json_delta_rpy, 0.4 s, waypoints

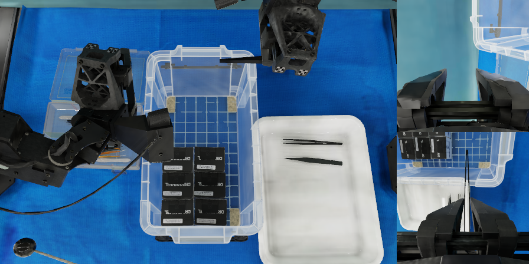R 117 -95 254, -16 20 -97, 99 1 -17, 8. L 106 117 232, 84 -26 -48, -49 2 -87, 41. Camera -163 -2 766, 30 2 -95, 2 -100 -1

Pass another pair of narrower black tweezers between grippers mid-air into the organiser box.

{"right": {"position": {"x": 29.2, "y": 45.5, "z": 5.0}, "rotation": {"roll": -0.4, "pitch": 1.9, "yaw": -0.2}, "grip": 0.00}, "left": {"position": {"x": 5.7, "y": -39.9, "z": 25.0}, "rotation": {"roll": -1.8, "pitch": -12.8, "yaw": -0.8}, "grip": 0.60}}
